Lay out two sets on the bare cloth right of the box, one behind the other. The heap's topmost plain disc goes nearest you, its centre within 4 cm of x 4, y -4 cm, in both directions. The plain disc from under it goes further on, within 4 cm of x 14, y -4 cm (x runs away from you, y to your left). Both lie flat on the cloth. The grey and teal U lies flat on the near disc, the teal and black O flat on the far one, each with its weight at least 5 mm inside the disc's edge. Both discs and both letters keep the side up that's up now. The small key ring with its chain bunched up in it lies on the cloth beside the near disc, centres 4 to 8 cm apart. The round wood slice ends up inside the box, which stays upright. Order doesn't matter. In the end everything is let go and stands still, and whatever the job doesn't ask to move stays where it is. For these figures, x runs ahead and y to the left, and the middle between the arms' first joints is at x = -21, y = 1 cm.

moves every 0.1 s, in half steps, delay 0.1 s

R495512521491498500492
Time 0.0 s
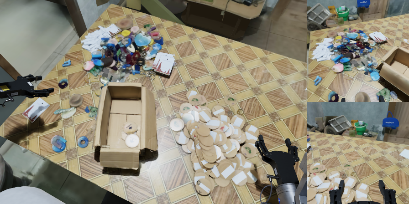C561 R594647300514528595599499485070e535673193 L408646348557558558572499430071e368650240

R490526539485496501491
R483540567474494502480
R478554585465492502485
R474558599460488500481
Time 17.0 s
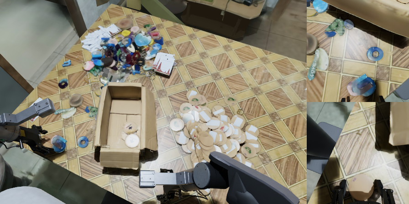C561 R507689271455589500502500600062e591594222 L406678306523596513548500412070e352613227

L519532502
L519534502503500501500
L516530501
L513526500
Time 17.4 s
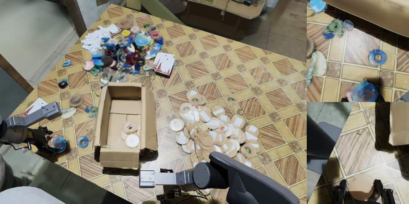C561 R507689271455589500502500600062e591594222 L409684307523596515548502412070e352615228

L510516502
L505512502
L503506501499498498460
L501502497499498498460
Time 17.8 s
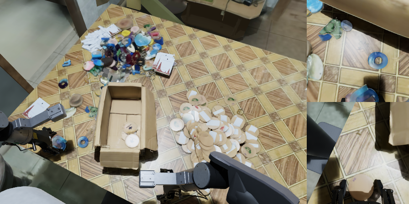C561 R507689271455589500502500600062e591594222 L411687308523596515548502412064e352616230

L499502498500498500460
L498502501498500501460
L500502500498500501460
L499502498500500500460
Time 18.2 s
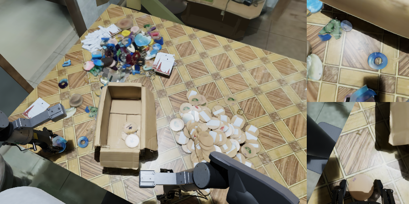C561 R507689271455589500502500600062e591594222 L411687308523596515548502412051e352616230

hold
hold
hold
hold
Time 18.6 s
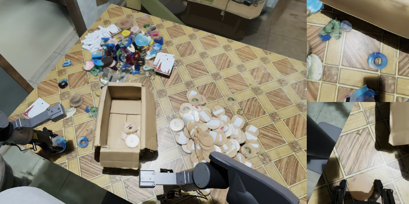C561 R507689271455589500502500600062e591594222 L411687308523596515548502412051e352616230

R505476504500504500500 L500478504499498498490
R508450507500508500500 L503454510
R524446526501526502500 L524448555510492484490
R538456539501544502500 L544456590518486469490
R545466544501552502500 L563450584522492460490
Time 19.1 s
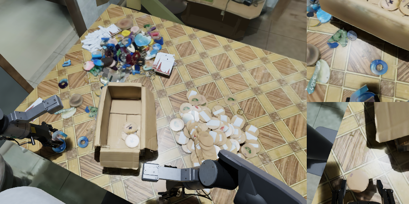C561 R511682274455589506516502599062e592593216 L414680314530593518551500414051e352619231

R544468543502552504500e509522444 L579440563526498455490
R546472542499554503500e509524451 L587434543527502452490
R542476539497554504500 L590432531526506453490e526550485
R543480541499552503500 L598430520525510456490e524546494
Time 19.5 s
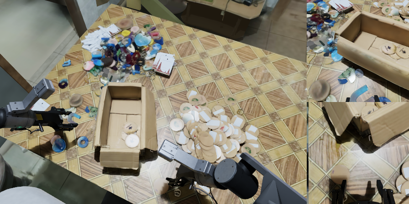C561 R520676283459588523553503585062e594596206 L430668325557575534552499414051e356631231

R545486540499552503500 L602432511524512459490
R545492540496554502500 L614438496520520465490
R546496542496552500500 L621448486516524474490
R546500542496552500500 L625460472511530486490
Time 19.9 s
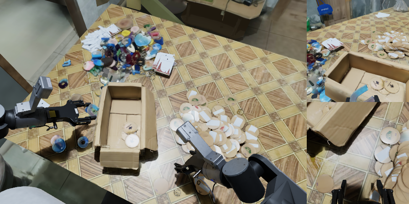C561 R530673291469588535582506557062e595598203 L451656327578551536542500409051e360638234

R546504542496552500500 L626468461506534495490
R544506543496550500500 L623478451505538504490
R544508543496550500500 L621486443504540512490
R545510544496552500500e496512536 L617494438503542519490
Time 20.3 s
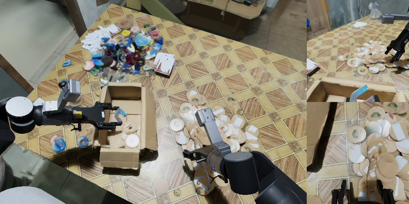C561 R540674300484590541598508521062e594599207 L476651318586548518519502402051e361638254

R546514542496552500500e496516540 L612498438502542521490
R541518540494548501500 L611506432503542528490e604524651
R538518539494546501500 L618512419505546531490e636524653
R528512533496536500500 L606524408507546537490e644504642
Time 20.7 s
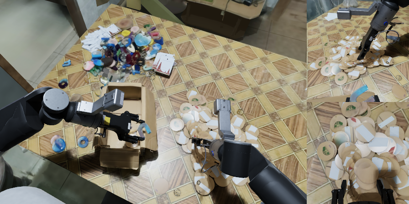C561 R550677308500591541598508483062e593600215 L496654306579562496494501400051e372637280

R521508523497526499500 L588536404510544542490e644480624
R509504513499512498500e497514513 L550552409515534542490
R500502504e499516503 L525564418516528541490
R496502500 L496580430522524547490
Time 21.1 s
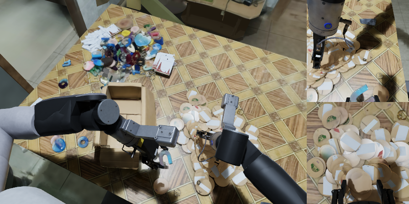C561 R554678312507592539594507467062e592601220 L510663286555581481467500405051e397630304

L490584431523522549490e630356562
L486582442522518543490
L490578454520516535490
L494564471510510520490
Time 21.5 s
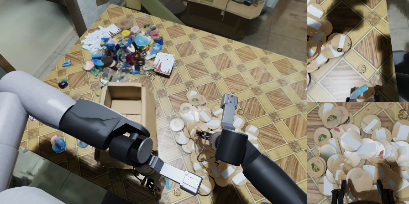C561 R554678312507592539594507468062e592602220 L509680271525596487455499411051e419608315

L499550489504506507490e540478500
L500528500501500502514e515480499
L496508506504500503511
L500500504501500502509
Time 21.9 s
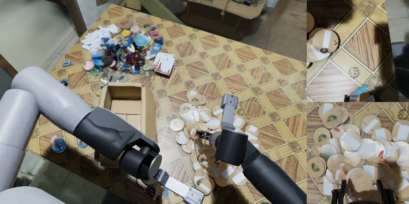C561 R554678312507592539594507468062e592602220 L509688268519597489452499412056e428604315

hold
hold
hold
hold
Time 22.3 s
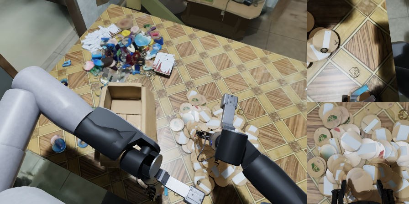C561 R553678312507592539594507468062e592602220 L509688269519598488452499412061e429604315

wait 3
R500506500
R501512502501500502500
R498516501
R502512499
R502512499
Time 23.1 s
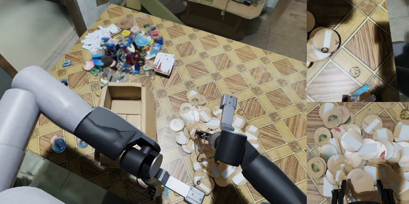C561 R553680312506592539595507468062e592603220 L509688269519598489452499412061e429604315

R502514499
R501514497e500518496
R501512497e500518496
R502512499
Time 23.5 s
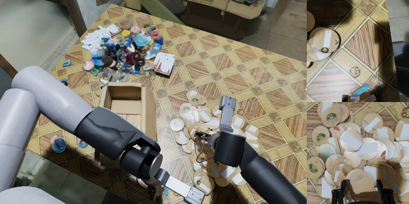C561 R553682312506592539595507468062e592605220 L509688269519598489452499412061e429604315

R502510499
R500508500
R500508500
R500508500
